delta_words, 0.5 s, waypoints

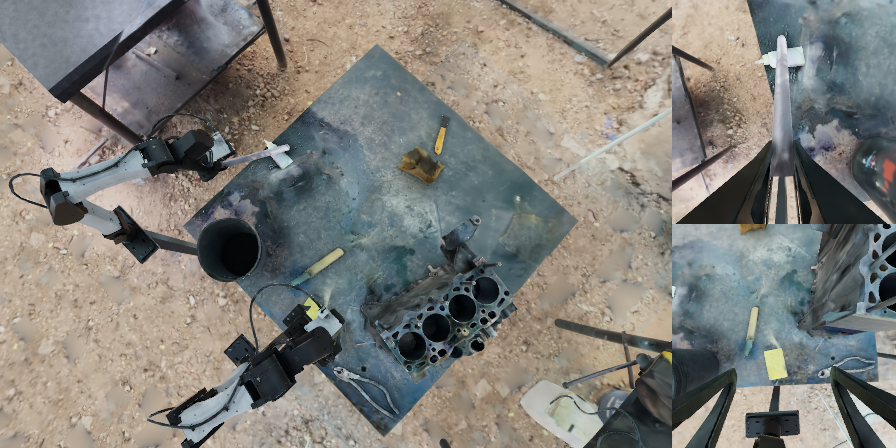R -38 934 -100, 35 88 33, 71 -1 -71, 98. L -359 1089 367, 35 91 22, 53 0 -85, 22. Camera 1249, 0 99 16, 100 0 0

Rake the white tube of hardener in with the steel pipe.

R right 0 tipaway 0 L left 16 down 4 near 23 tipnear 1 tipleft 1 close 11
